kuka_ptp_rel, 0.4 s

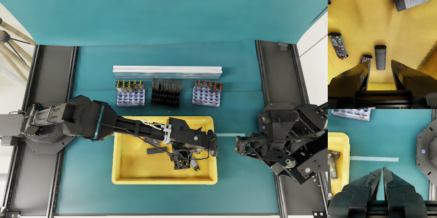R joints 39 -16 34 -24 92 130, -54 -265 181, 53 2 -85, 3 -100 0, 1. L joints -8 48 -36 -5 99 -14, -85 -6 50, -3 37 -93, -100 -10 -1, 31. Camera -158 24 806, 29 -1 -96, 0 -100 1

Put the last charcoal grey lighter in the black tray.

R: GRIP(1.8)
L: PTP_REL {A1 0.14, A2 0.64, A3 2.63, A4 -0.48, A5 -3.26, A6 0.06}
L: GRIP(32.1)
